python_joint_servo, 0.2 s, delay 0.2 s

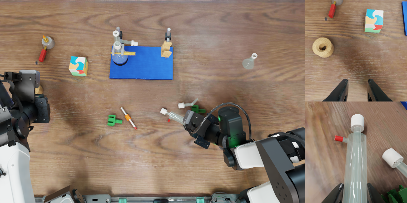R joints 17 97 12 40 -28 -41, 259 -94 18, 47 62 -63, 87 -44 21, 24. L joints 25 63 49 -39 16 20, 284 333 195, 64 1 -77, 0 -100 -1, 22. Camera 31 33 906, 32 -1 -95, -1 -100 1
right.servo_j([0.288, 1.696, 0.213, 0.695, -0.496, -0.716])
right.gripper.move(0.024)
left.servo_j([0.428, 1.094, 0.849, -0.682, 0.278, 0.357])
left.gripper.move(0.022)

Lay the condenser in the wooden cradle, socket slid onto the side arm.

right.servo_j([0.289, 1.591, 0.229, 0.590, -0.492, -0.719])
right.gripper.move(0.000)
left.servo_j([0.407, 1.040, 0.786, -0.623, 0.355, 0.243])
left.gripper.move(0.034)
